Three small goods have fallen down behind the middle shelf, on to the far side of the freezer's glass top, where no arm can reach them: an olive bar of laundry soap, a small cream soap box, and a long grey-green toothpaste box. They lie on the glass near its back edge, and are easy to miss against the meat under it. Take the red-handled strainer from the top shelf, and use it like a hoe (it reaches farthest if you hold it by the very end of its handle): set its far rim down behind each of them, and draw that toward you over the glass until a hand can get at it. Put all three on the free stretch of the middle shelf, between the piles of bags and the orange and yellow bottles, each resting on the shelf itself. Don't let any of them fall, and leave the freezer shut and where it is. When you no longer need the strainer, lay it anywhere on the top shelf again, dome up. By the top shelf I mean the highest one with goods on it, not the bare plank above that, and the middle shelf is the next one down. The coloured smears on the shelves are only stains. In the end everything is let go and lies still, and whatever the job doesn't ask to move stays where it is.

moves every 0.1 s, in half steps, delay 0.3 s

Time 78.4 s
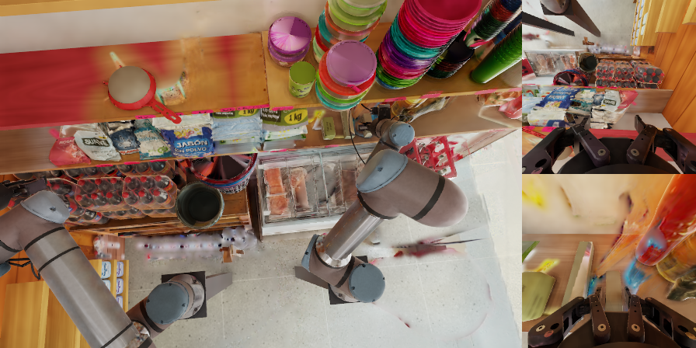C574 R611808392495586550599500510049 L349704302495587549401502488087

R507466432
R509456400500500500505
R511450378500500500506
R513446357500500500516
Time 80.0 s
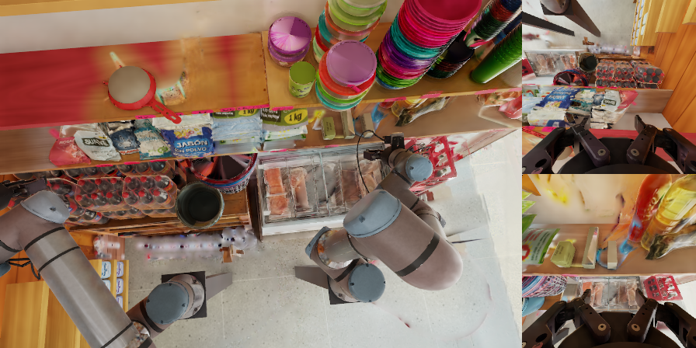C574 R615796359495587549599500510088 L349704302495587549401502488087

hold
hold
hold
hold
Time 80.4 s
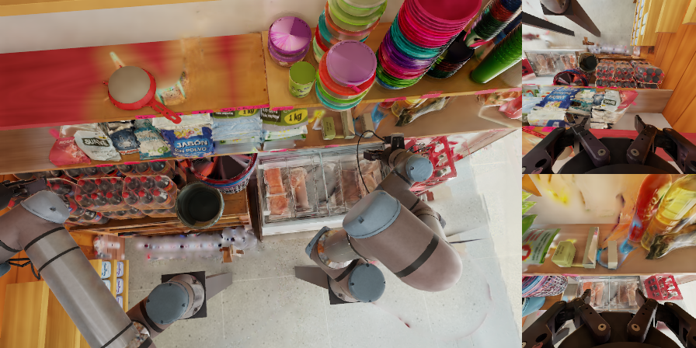C574 R614796358494587549599501510088 L349704302495587549401502488087

hold
hold
hold
hold
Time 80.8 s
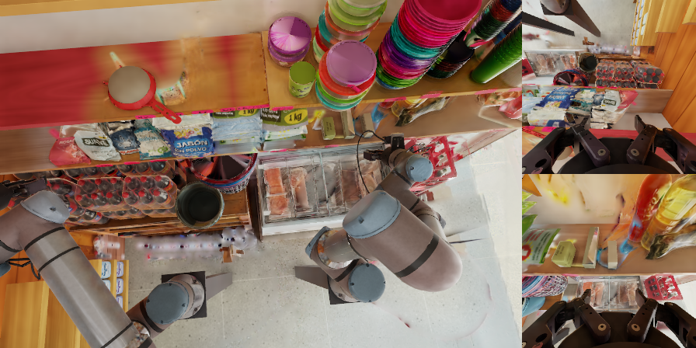C574 R614796358494587549599501510088 L349704302495587549401502488087

hold
hold
hold
hold
